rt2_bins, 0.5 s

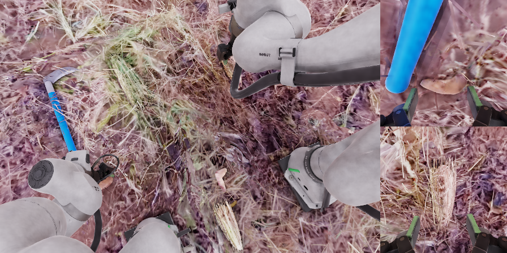R 437 -197 178, 0 1 -100, -8 -100 -1, 76. L 249 400 15, -13 -5 -99, 49 -87 -2, 78. Camera 143 103 933, 18 -8 -98, -41 -91 0

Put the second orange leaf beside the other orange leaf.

0 128 128 128 128 128 128 44 128 128 123 128 128 128 36
